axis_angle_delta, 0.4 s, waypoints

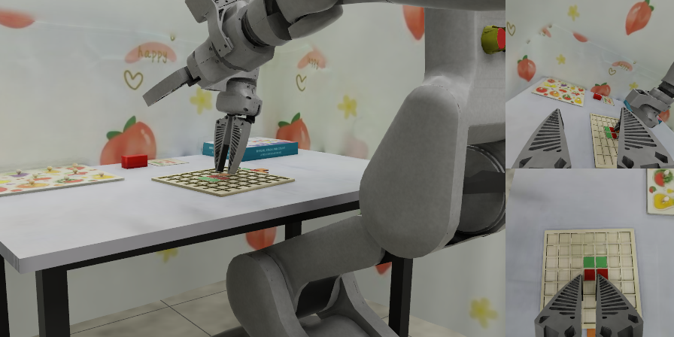R 499 53 31, -4 22 -97, 99 14 -1, 28. L 369 240 207, 94 -4 -34, 8 -94 34, 119. Camera -440 707 230, 78 -60 -18, -61 -79 1

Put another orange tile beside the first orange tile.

right position: 4.9 -13.2 0.0; rotation: 0.02 -0.03 -1.00 4.4; gripper: 2.9
